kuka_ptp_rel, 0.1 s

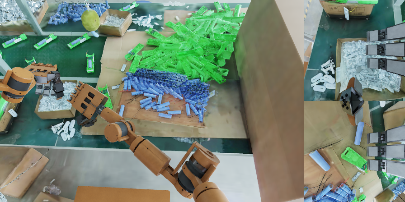R joints 144 -102 -149 -49 -94 -6 109, 547 115 51, 12 -25 -96, -99 -8 -11, 46, tips -133 -53 131, -146 -104 130, -123 -133 128, -100 -158 116. L joints -33 97 -120 90 -56 -51 63, 601 309 109, -57 0 -82, 44 84 -31, 47, tips -136 59 129, -143 115 128, -117 140 128, -92 164 116. Camera 65 -226 884, 56 5 -83, 5 -100 -3

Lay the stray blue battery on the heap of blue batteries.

R: PTP_REL {A1 1.54, A2 0.29, A3 -2.53, A4 0.18, A5 2.88, A6 0.33, A7 0.01}
R: GRIP(45.2)
L: PTP_REL {A1 -1.55, A2 -0.98, A3 -0.82, A4 1.20, A5 -1.02, A6 -0.01, A7 1.38}
L: GRIP(47.6)
